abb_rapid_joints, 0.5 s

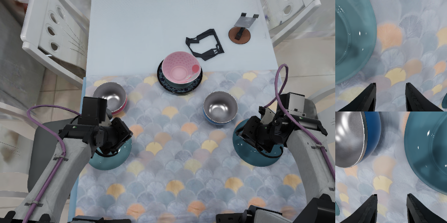R joints -16 82 50 -49 -24 21, 266 -235 95, 24 36 -90, -52 -74 -43, 30. L joints -7 82 49 -40 19 -45, 281 139 93, 23 -36 -91, 52 -74 42, 30. Camera 69 9 835, 37 -1 -93, -5 -100 -1
T_ROB_R: MoveAbsJ [-16.1,82.4,49.8,-49.0,-24.1,20.7], vmax, fine, tool0;
T_ROB_R: g_MoveTo 29.6;
T_ROB_L: MoveAbsJ [-7.2,82.4,49.2,-39.9,19.0,-44.8], vmax, fine, tool0;
T_ROB_L: g_MoveTo 30.0;

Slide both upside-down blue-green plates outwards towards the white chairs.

T_ROB_R: MoveAbsJ [-11.3,84.4,41.1,-36.2,-23.5,25.9], vmax, fine, tool0;
T_ROB_R: g_MoveTo 29.9;
T_ROB_L: MoveAbsJ [-11.3,87.6,43.2,-27.2,17.9,-49.0], vmax, fine, tool0;
T_ROB_L: g_MoveTo 29.9;
